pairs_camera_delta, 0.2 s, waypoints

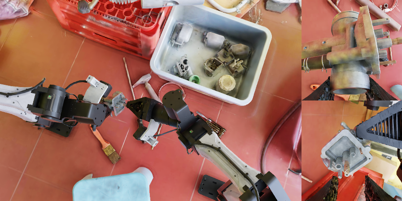R -58 17 976, -84 -20 49, -45 -21 -86, 31. L -150 31 997, 42 1 91, 83 39 -39, 34. Camera 1146, 0 -23 -97

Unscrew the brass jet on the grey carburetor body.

R: position x=+34 y=+10 z=-15 rotation rx=-4.5 ry=+0.1 rz=+1.9 grip=+1 | L: position x=+4 y=+1 z=-1 rotation rx=-0.2 ry=+0.8 rz=+0.3 grip=-34
